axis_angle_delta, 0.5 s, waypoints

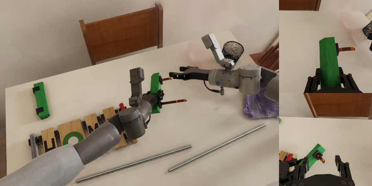R 541 -280 164, 71 51 -50, 38 -86 -34, 61. L 524 -185 91, 61 -56 -56, -37 -83 42, 40. Camera 121 20 811, 50 -18 -85, -33 -94 0

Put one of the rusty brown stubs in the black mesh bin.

right position: 1.4 0.6 -0.1; rotation: 0.93 -0.30 0.22 6.4; gripper: 6.1
left position: 2.0 0.3 1.1; rotation: -0.92 0.39 0.11 8.2; gripper: 0.0
